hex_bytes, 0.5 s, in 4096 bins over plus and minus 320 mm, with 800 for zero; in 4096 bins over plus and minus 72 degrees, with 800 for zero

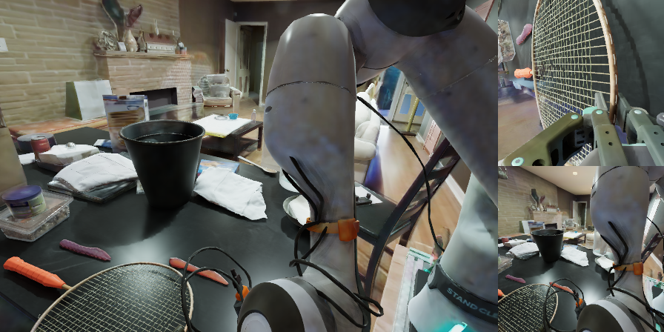R -117 478 241, -68 54 49, 43 84 -32, 16. Camera 522, 2 41 91, 100 -6 0

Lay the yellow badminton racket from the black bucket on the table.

8007FD7FE8007FA803FF4
